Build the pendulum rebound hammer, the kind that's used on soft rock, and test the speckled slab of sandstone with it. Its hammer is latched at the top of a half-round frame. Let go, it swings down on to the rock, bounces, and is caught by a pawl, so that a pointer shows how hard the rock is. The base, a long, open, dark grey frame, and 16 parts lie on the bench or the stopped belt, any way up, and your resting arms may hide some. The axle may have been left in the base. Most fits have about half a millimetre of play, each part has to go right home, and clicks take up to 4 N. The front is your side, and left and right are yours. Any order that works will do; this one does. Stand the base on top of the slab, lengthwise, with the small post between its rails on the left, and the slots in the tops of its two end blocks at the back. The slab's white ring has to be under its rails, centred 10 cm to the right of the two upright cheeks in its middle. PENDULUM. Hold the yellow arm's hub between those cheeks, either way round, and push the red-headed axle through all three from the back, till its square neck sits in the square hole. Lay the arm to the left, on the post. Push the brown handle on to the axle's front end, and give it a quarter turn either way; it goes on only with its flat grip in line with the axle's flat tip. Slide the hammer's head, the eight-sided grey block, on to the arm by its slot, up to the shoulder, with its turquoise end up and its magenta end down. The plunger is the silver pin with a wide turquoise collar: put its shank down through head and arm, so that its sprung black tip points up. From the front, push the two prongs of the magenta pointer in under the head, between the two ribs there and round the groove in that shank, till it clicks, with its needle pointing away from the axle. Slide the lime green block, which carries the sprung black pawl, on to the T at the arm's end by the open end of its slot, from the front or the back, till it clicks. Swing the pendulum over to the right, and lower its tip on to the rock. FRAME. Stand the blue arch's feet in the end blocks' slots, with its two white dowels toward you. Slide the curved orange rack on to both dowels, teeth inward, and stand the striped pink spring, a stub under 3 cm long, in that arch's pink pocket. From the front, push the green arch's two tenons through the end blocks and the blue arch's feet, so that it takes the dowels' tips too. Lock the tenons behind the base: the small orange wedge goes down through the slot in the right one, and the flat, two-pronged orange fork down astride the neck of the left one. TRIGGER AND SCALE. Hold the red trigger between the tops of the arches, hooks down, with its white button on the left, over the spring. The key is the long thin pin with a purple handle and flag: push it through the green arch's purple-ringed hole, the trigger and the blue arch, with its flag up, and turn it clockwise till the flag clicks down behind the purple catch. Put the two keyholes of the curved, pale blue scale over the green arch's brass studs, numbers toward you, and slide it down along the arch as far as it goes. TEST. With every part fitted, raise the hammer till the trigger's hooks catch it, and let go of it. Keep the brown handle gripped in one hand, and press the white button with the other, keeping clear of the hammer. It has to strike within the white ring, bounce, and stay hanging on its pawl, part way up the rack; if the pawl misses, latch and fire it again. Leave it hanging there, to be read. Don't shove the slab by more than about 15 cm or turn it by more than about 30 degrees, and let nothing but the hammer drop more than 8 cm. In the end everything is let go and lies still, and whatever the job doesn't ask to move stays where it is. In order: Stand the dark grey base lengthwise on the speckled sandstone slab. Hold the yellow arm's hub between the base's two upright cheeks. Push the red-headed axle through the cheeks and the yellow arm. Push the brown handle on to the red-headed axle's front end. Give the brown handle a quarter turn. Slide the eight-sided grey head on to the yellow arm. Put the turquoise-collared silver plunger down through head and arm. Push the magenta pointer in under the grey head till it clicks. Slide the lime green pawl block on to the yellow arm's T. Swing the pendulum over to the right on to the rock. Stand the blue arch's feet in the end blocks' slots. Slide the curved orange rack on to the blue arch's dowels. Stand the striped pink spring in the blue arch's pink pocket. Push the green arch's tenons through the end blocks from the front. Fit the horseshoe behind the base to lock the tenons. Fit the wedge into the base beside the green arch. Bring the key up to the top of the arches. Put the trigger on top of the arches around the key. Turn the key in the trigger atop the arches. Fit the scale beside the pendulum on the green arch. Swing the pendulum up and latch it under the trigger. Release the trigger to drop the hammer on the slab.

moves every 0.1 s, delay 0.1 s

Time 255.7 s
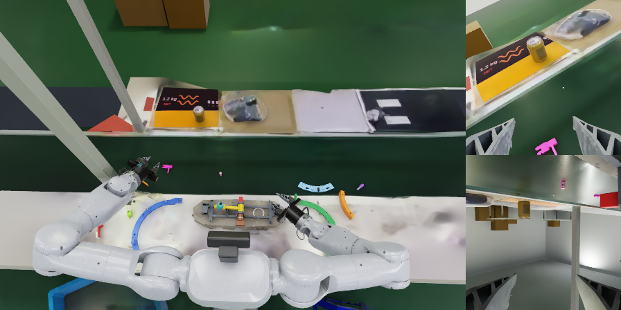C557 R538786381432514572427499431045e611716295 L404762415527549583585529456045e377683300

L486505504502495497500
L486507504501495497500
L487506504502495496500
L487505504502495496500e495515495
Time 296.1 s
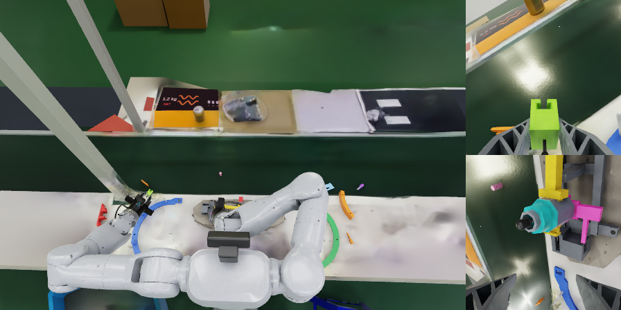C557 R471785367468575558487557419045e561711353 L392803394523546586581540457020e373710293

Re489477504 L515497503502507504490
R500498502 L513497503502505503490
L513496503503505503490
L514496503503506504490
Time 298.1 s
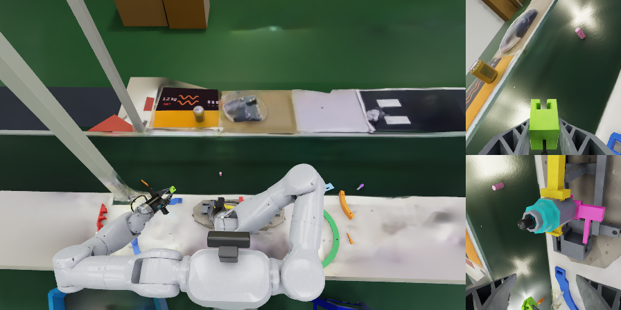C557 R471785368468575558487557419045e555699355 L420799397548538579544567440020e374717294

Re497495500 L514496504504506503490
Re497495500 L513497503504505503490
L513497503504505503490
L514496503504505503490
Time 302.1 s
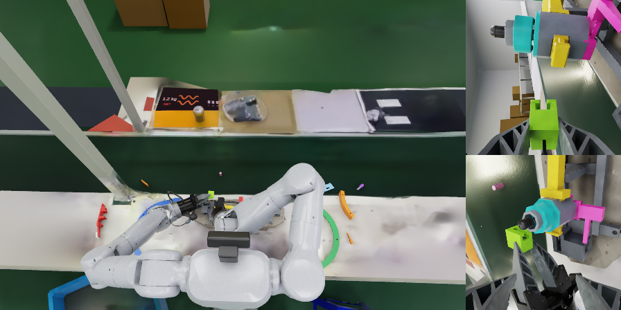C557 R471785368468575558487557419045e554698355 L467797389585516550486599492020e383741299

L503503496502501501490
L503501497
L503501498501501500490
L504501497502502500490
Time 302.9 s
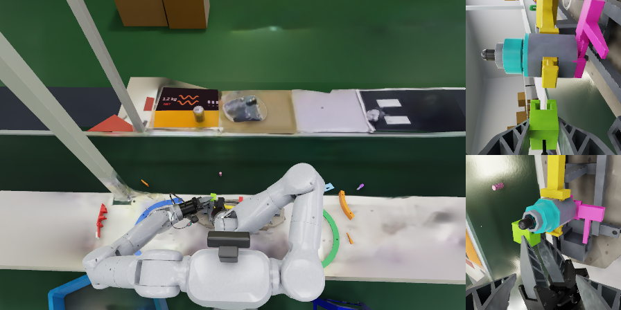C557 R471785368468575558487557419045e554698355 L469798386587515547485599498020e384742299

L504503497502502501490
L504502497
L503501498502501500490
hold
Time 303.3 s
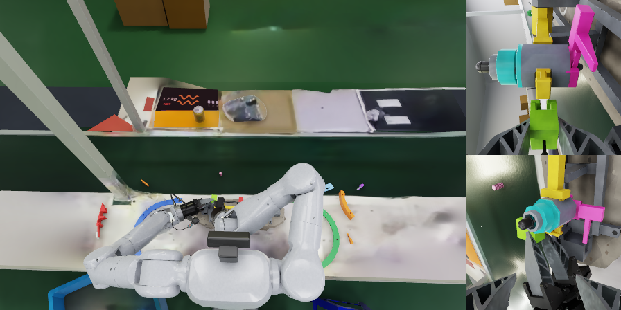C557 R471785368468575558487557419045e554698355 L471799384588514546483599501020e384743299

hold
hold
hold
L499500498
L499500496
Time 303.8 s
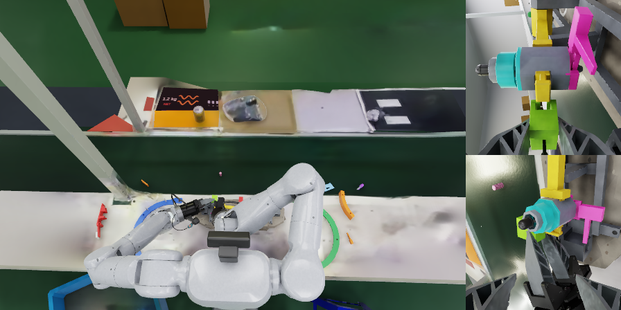C557 R471785368468575558487557419045e554698355 L471799384588514546484599501020e384743299

L499500494
L499499494
L499499496
hold
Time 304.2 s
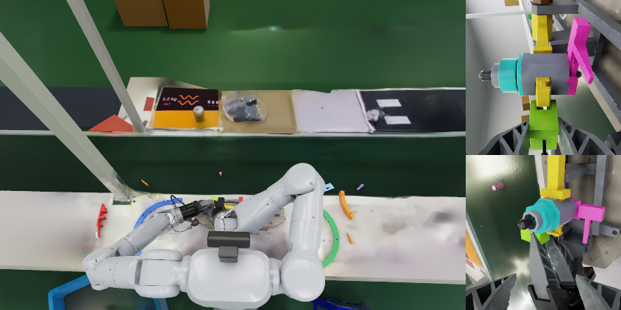C557 R471785368468575558487557419045e554698355 L470799382588514546483599501020e383742298

hold
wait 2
L500500500500499500490
L500500497
L500501495
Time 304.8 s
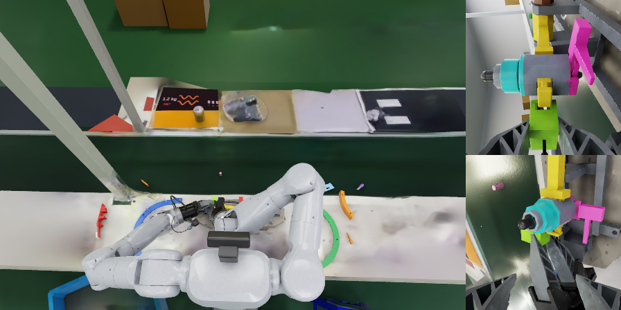C557 R471785368468575558487557419045e554698355 L471799382587514546484599501020e383742297

L499500495
L500500494
L500500494500499500490
L500500493
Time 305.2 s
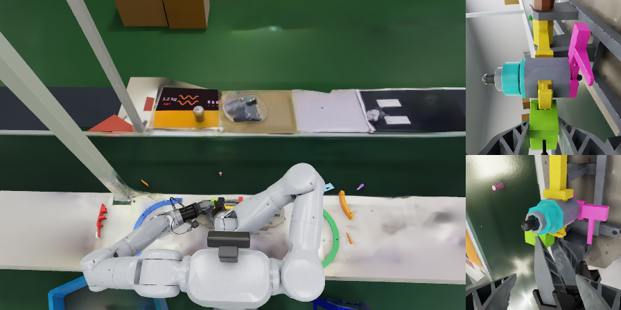C557 R471785368468575558487557419045e554698355 L470799380587514548483599501020e382741296

L500501491500499500490
L501500491
L501500490500499500490
L501500491
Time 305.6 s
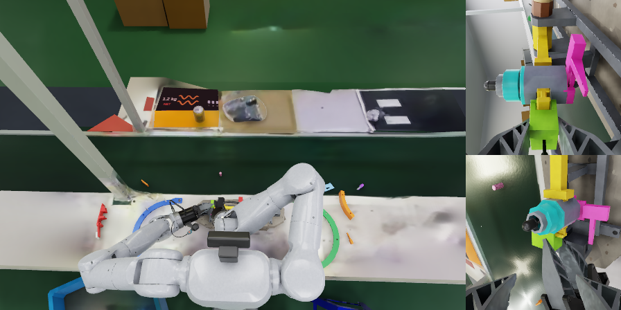C557 R471785368468575558487557419045e554698355 L470799378586514549483599502020e381739295

L502500493
L501500495500499500490
L501500494
L502500493
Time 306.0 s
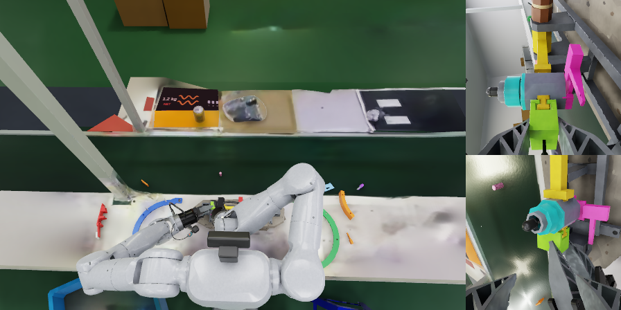C557 R471785368468575558487557419045e554698355 L470799375585514550483598502020e381738294

L501500494500499499490
L501500495
L501500497
L501500498
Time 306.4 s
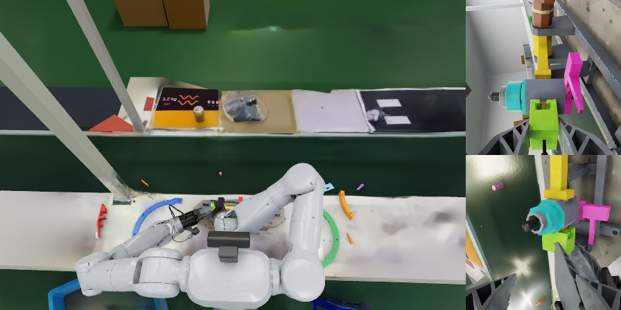C557 R471785368468575558487557419045e554698355 L470799374585514551483599502020e380738293

L501500498
L501500498
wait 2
L501500499499501500514
L501500499499501500508
L501500500500500500506
L498500503
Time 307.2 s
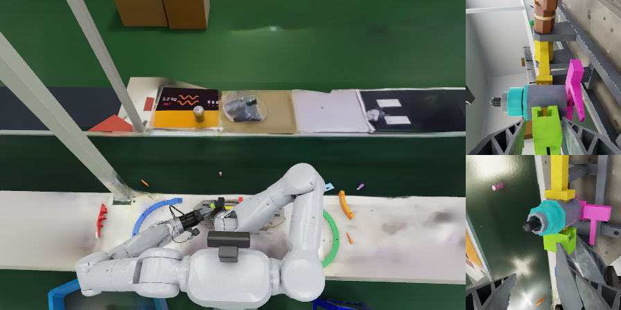C557 R471785368468575558487557419045e554698355 L470799373585514550484599501028e380738293

L499500502
L499500502
R506502499500501499480 L495499500
R512503497501502498480 L492499497
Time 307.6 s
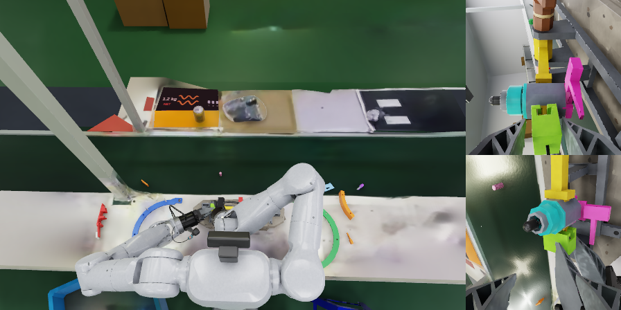C557 R472785368468575559487558419037e554698355 L470799373585514551484599501028e380737293

R515503496502503497488 L490499495
R515503495501502498500 L490499494
R513506496501501498500 L492498495
R514508500501502498500 L494499496
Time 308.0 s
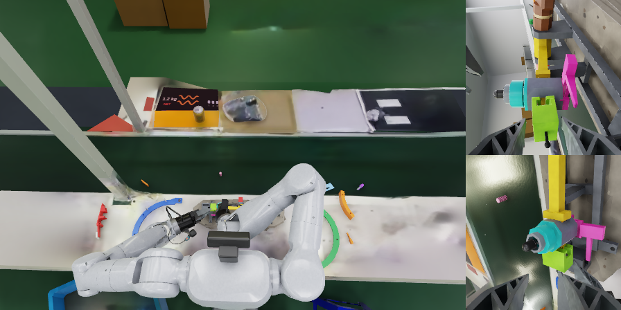C557 R478786367473574561487560421026e555699355 L466799371585514551483599501028e379735292

R513509500501502498500 L495498497
R514509500502502498500 L494498497
R514510500501502498500 L494498497
R513510499501502497500 L494499497
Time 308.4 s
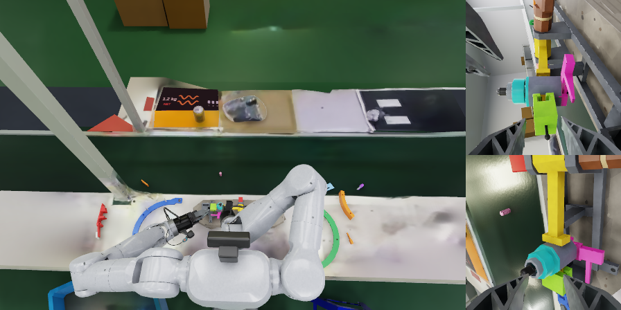C557 R483790367477573564486562423026e555701355 L464798370585514551483599501028e378733292

R513509500501502498500e497501501 L494499497
R508507499 L496499498
R507506503501501498500 L494497501
R508508504502502498500 L492494504
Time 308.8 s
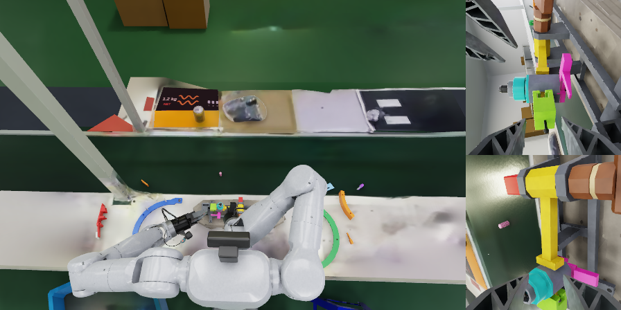C557 R487793367480573565486564424026e555702355 L462798369585514551483599501028e377731292

R510511504502502497500 L490493505
R509512503501502497500 L489492505
R506509503 L492494504
R502504501 L494494507
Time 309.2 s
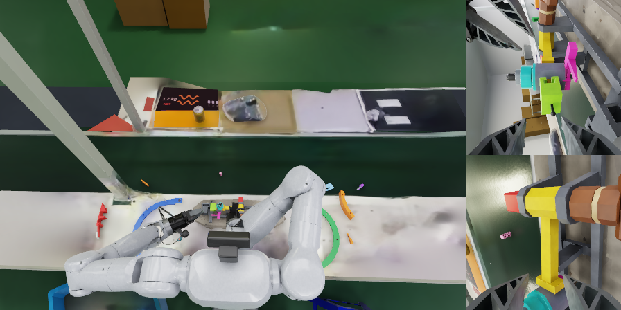C557 R490796369484572567486566426026e554703355 L459795371585514551483599501028e376728292

R501501500e495496501 L494492510
Re494495501 L493491512
L494493510
L495494509
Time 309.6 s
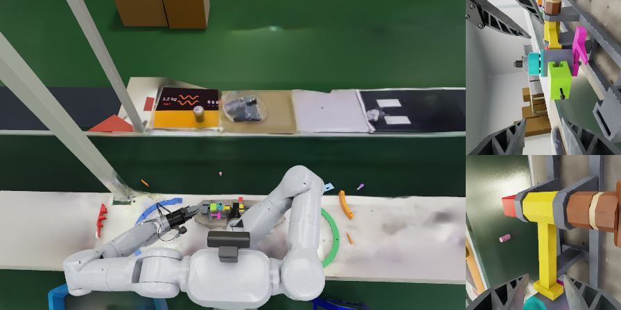C557 R490797369484572567486566426026e553703355 L457793374585514551484599501028e376727293

L495494509
L495494508
L495495507
L496496506
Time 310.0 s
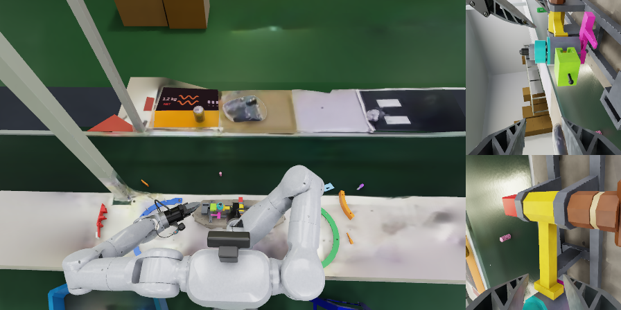C557 R490797369484572567486566426026e553702355 L455791377585514551484599501028e376727293

Re494495501 L497497505
Re493494501 L497497505
L497497505
L497496505
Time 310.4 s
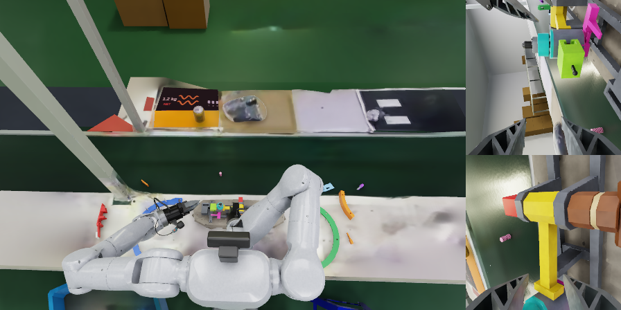C557 R490797369484572567486566426026e552701355 L454789379585514551484599501028e376726294

L497496505
L497497505
L497497505
L497497504
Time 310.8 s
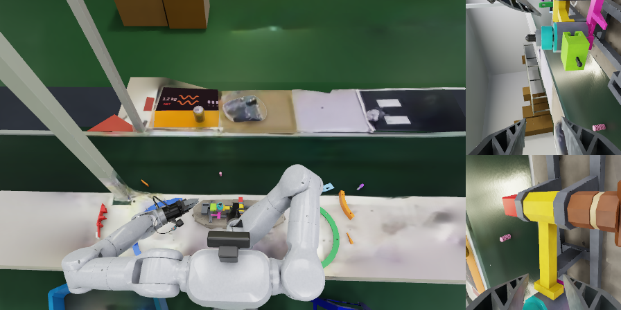C557 R490797369484572567486566426026e551701355 L454788380585514551484599501028e376726294

Re494495500 L498496504
Re493494501 L497497505
L497497505
L497497505
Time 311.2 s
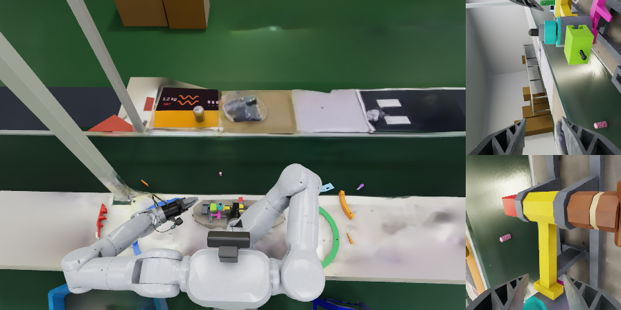C557 R490797369484572567486566426026e550700355 L453787382585514551484599501028e376726294

L498497504
L499498503
hold
hold
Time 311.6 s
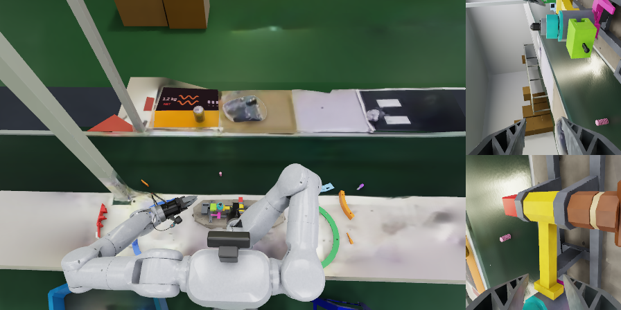C557 R490797369484572567486566426026e550699355 L452787383585514551483599501028e376726294

hold
hold
R499504503
R498506506
R498507507
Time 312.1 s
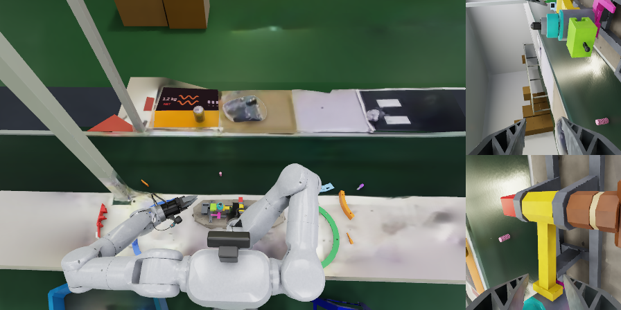C557 R490798370484572567486566426026e550700355 L452787383585514551483599501028e376726294

R499507506
R499507505
R499506505
R499505505
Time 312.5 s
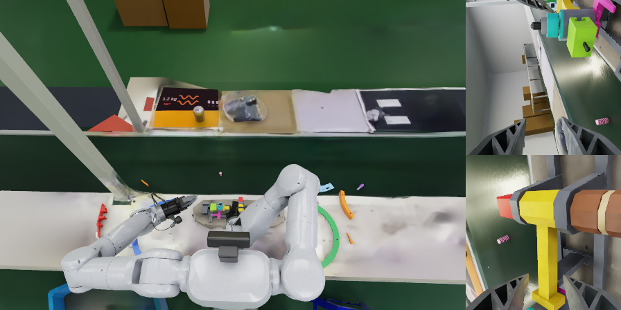C557 R489800372484572567486566426026e549701356 L452787383585514551483599501028e376726294

R499505505
R499504504
R499504504
R499503503
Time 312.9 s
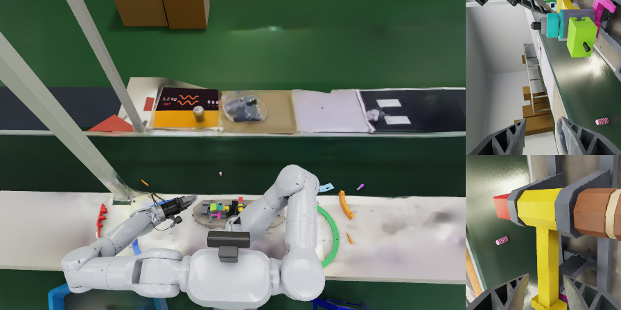C557 R489802374484572567486566426026e549702356 L452787383585514551483599501028e376726294

R499503503
R499504503
R499504504
R499504504
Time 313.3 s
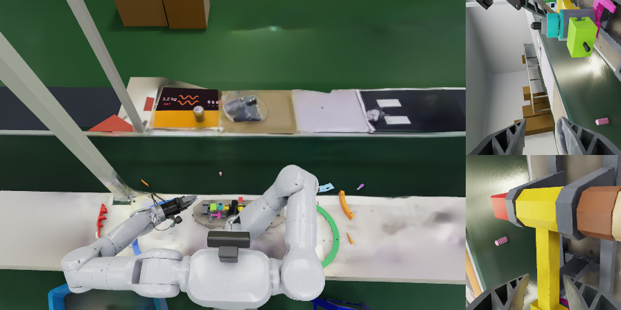C557 R489803375484572567486566426026e548702356 L452787383585514551483599501028e376726294

R499504504501499500500
R499504503
R500505503
R499504503
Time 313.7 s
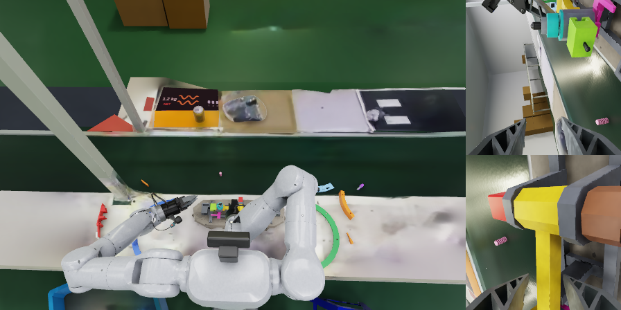C557 R489804376483572567487566426026e548703356 L452787383585514551483599501028e376726294

R500502502
hold
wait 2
R500499501502502502494
R500497500505503504494
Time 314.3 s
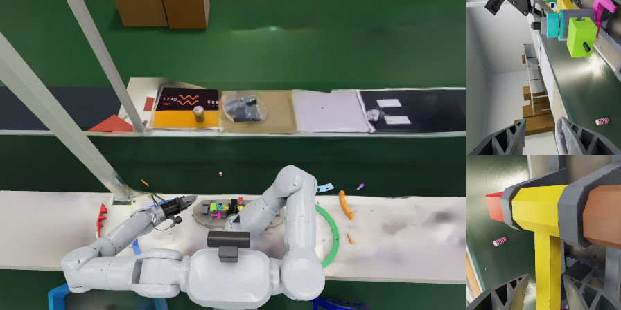C557 R488804377483571569486567427023e548704356 L452787383585514551483599501028e376726294

R501496499507504507500
R501494499508506509500
R503493499507508511500
R504491500506509514500
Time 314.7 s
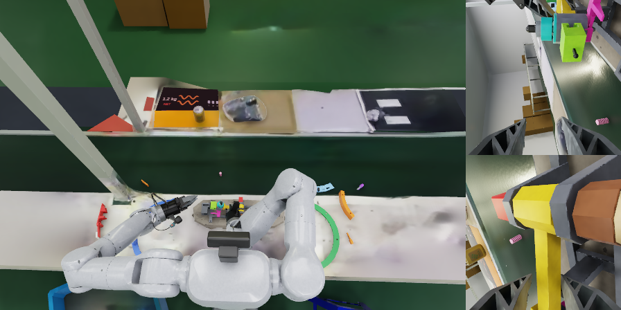C557 R489802377481561577471572436021e549709356 L452787383585514551483599501028e376726294

R505492500503509513500
R506493500500509512500
R506492501499509513500
R507491502498510513500
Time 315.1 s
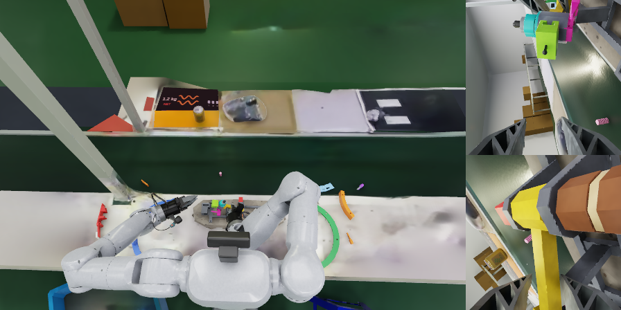C557 R490799376479556580451565442021e554713355 L452787383585514551483599501028e376726294

R508491502497510512500e514499497
R508492503498510512500e514499497
R509492503498510513500
R511492503498510514500
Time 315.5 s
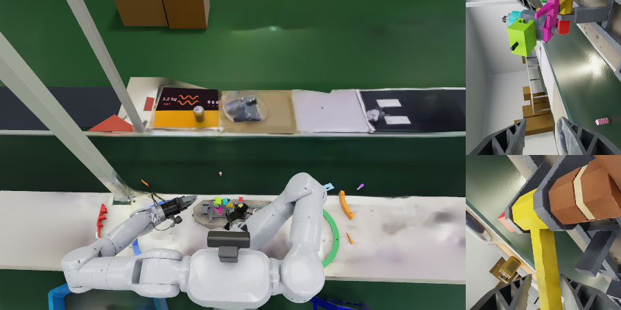C557 R492797376479556580433551446021e560714353 L452787383585514551483599501028e376726294

R510493503499508514500
R509495503500505513500
R510496503502502515500
R511495503503501517500
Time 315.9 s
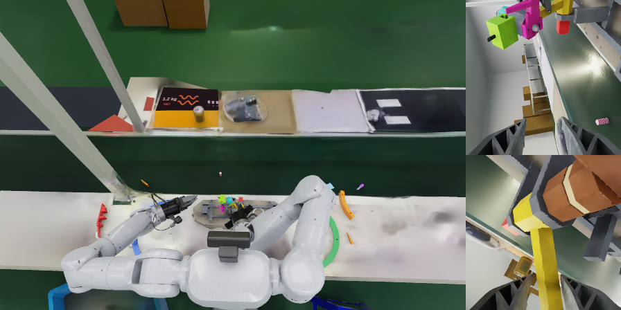C557 R494795376472552581421535450021e568715350 L452787383585514551483599501028e376726294

R512497503502501515500
R512498503501501514500
R512498503501501514500e529506482
R512499503501500513500e528506481
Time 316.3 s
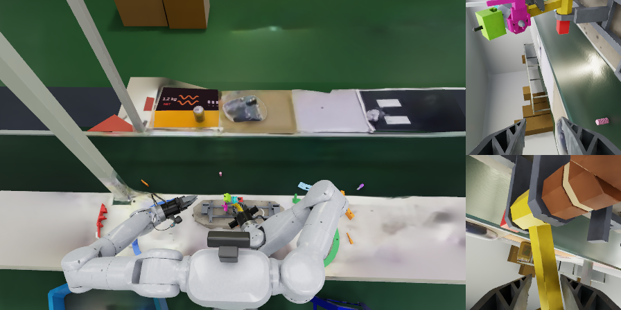C557 R496793376459542581416517449021e577716346 L452787383585514551483599501028e376726294

R512501503500501509500
R512501503498503507500
R511501503497504508500
R511501502497504508500
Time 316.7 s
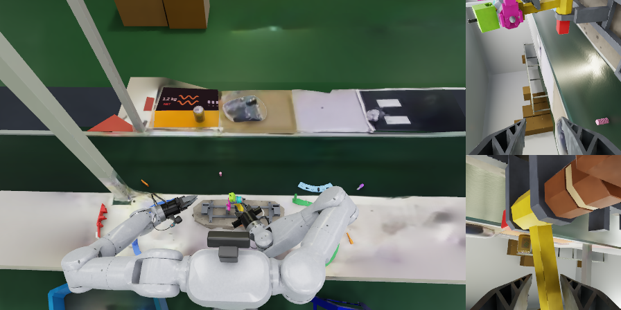C557 R498792376454538581414503449021e584718341 L452787383585514551483599501028e376726294

R508502502498503504500
R508502502499504505500
R507501502498504508500
R507501502498504509500
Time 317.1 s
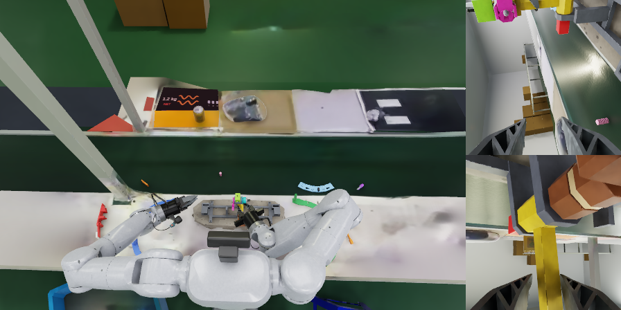C557 R500793376454536581412493453021e586719339 L452787383585514551483599501028e376726294

R506500502499503506500
R506501502499504506500
R506500501500504509500
R505501501500504509500
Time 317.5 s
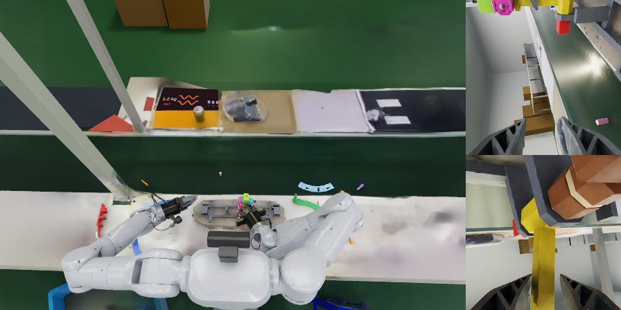C557 R502793376454531583411483457020e589721336 L452787383585514551483599501028e376726294

R505502501500505509500e509516485
R505501501500506510500e510520482
R507502500500506509500
R505503500500503504500
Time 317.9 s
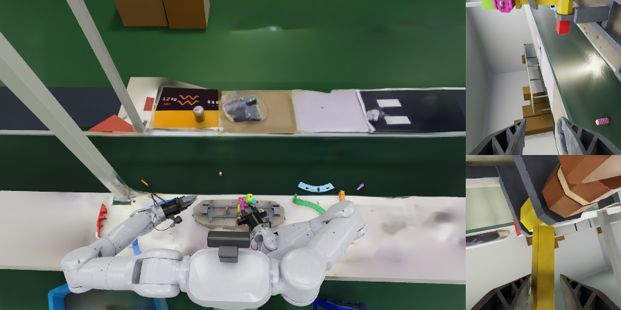C557 R504793377456525586411471464020e591726332 L452787383585514551483599501028e376726294

hold
hold
hold
R501500500500504505500
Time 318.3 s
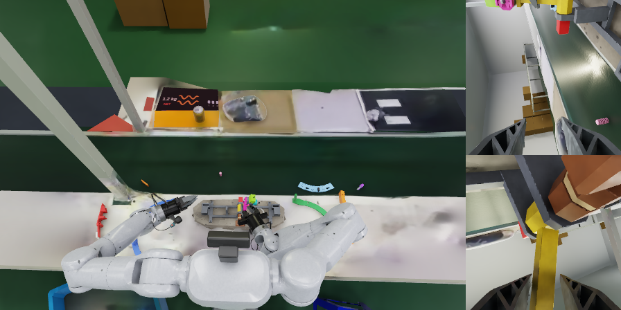C557 R505793377457525587411471464020e591729330 L452787383585514551483599501028e376726294

R503500500500507510500
R504502500499509513500e502524483
R504503500499511514500e503527478
R507505498498511513500
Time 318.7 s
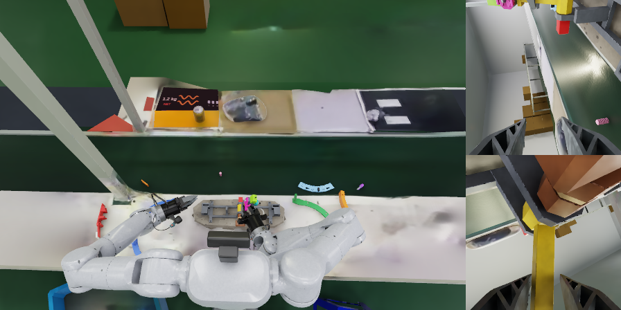C557 R506793378464518592414456475020e591734326 L452787383585514551483599501028e376726294

R507506497497509511500
R504504497497508512500
R504504497496509514500e507527460
R507507496495508514495
